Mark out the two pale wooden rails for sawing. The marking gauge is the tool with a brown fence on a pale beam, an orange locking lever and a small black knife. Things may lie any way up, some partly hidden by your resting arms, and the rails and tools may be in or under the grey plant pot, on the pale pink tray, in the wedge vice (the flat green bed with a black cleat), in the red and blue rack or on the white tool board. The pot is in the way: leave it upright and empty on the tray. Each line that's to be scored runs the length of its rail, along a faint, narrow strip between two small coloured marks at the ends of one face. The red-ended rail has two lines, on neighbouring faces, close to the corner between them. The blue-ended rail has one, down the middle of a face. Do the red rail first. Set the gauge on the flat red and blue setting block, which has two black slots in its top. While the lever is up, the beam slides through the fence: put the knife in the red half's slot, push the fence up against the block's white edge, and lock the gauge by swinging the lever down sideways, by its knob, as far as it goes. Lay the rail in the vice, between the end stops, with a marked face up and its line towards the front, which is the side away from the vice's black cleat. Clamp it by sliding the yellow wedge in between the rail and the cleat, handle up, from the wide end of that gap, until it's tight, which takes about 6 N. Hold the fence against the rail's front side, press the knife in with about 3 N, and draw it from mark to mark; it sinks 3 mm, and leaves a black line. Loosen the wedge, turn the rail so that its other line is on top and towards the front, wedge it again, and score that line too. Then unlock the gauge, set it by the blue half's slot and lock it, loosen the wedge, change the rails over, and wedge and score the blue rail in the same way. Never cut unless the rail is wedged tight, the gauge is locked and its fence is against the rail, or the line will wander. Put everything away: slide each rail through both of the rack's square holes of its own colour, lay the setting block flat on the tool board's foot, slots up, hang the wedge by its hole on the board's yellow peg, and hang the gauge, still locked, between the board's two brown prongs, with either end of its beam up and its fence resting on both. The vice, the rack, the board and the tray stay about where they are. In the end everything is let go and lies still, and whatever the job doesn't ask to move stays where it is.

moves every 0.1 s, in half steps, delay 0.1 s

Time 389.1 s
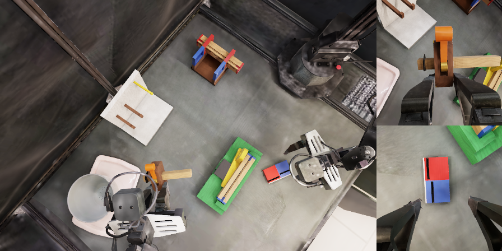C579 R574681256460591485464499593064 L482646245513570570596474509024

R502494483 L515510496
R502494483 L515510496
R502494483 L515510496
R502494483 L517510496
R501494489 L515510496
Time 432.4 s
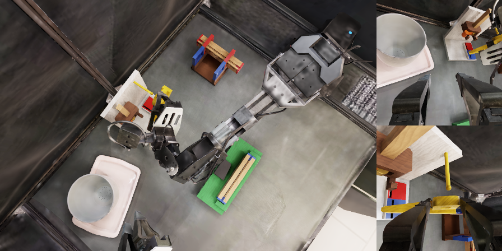C579 R479656300472547583536425555037 L466643226462556574562456565036

R486478493495498509490
R486478493496498511490
R488480495496498508490
R492482496498500507490
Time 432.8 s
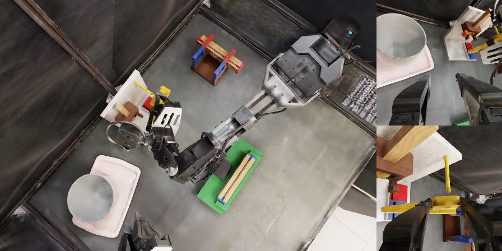C579 R478655299470547583537426556037 L466643226462556574562456565036

R496488498
R500494500
R500496500
R500496500
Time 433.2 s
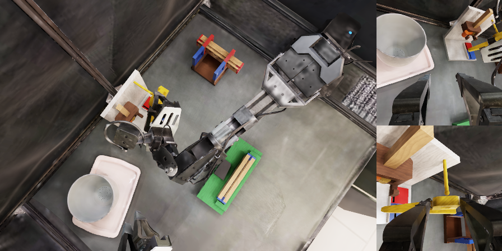C579 R477654299469547583539427556037 L466643226462556574562456565036

R502496499
R500496500
hold
R502496499
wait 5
R500498503
R498496507
R497498505
R495502507
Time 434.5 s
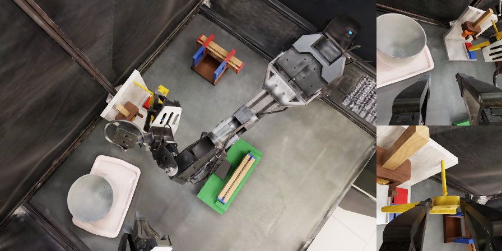C579 R477652299469547582539428557037 L466643226462556574562456565036

R492502509
R492502509
R489504509
R489506509
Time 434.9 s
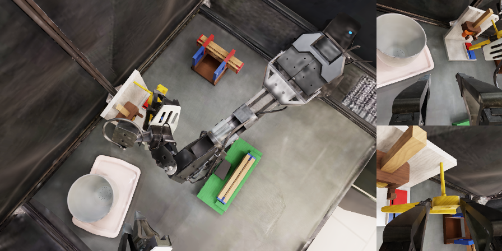C579 R476652299469547582540428557037 L466643226462556574562456565036

R488508510
R487508513
R485510513
R480510516
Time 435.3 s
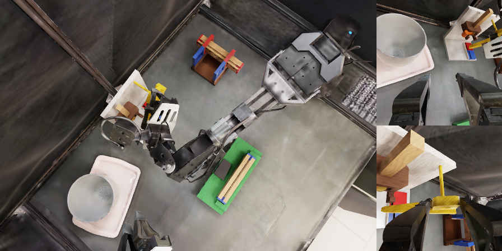C579 R475651300469548582540428557037 L466643226462556574562456565036

R500500500500500500490
R500500500
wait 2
R501504502
R503506500
R504512502
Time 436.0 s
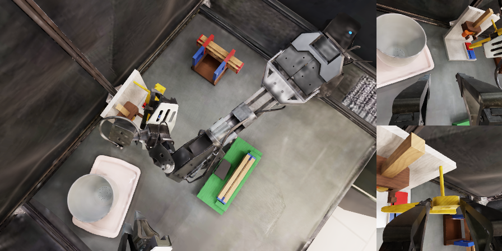C579 R475651300469548582540429558037 L466643226462556574562456565036

R507514505
R507512505
R504508505
R503506503
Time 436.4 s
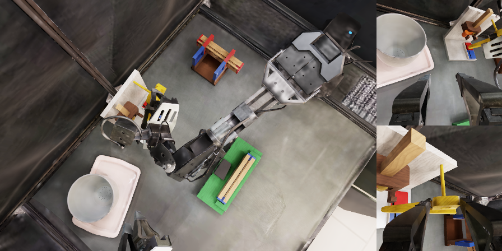C579 R475652300468548582540429558037 L466643226462556574562456565036

R504506502
R503506503
R504506502
R503506503
R501504502
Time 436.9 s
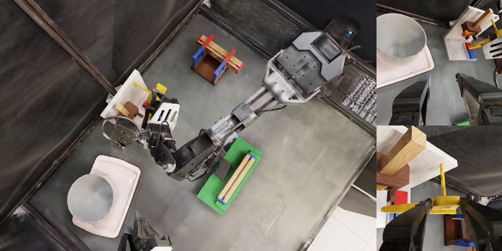C579 R476652300469548582540428557037 L466643226462556574562456565036

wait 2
R497500500
R496500501
R493498501
R491498502
R490500503
R491500505
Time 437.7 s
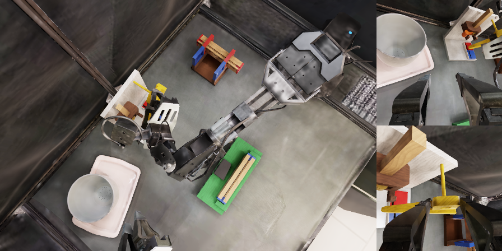C579 R475652300468548582540428557037 L466643226462556574562456565036

R491502505
R491502505
R491504505
R493504504
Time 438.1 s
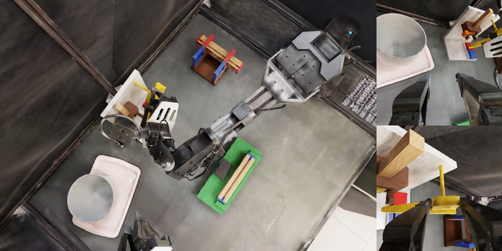C579 R475652301469548582540429557037 L466643226462556574562456565036

R493504501
R494502502
R493502501
R493502501
R494504502
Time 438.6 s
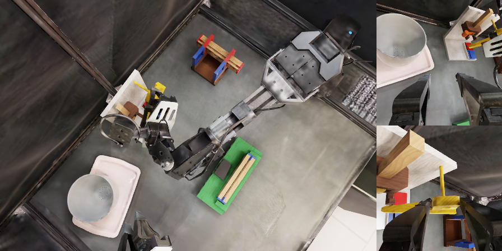C579 R475652301469548582540428557037 L466643226462556574562456565036

R496502501
R499502498
hold
hold
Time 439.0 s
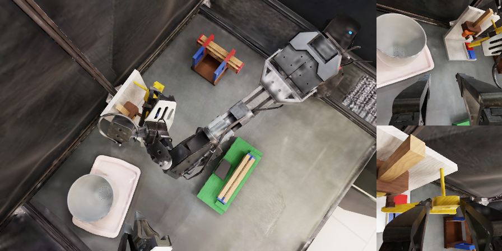C579 R474652301469548582540428557037 L466643226462556574562456565036

hold
R499504498
R497506503
R492506506
R491506508
R488504510
R486504511
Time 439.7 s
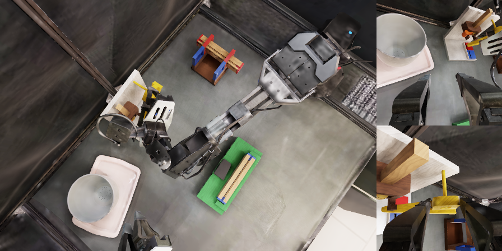C579 R473653302468548582540428557037 L466643226462556574562456565036

R486504514
R486502514
R492504512
R492504512
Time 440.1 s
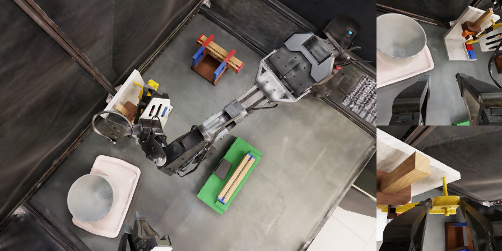C579 R470653303468548582540428557037 L466643226462556574562456565036

R489504512
R490506510
R496504508
R499504506
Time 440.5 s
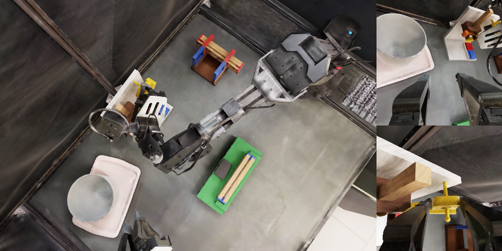C579 R468653304468548582540428557037 L466643226462556574562456565036

R501504504497502500515
R501504502497500500515
R501504504499500498513
R503502503
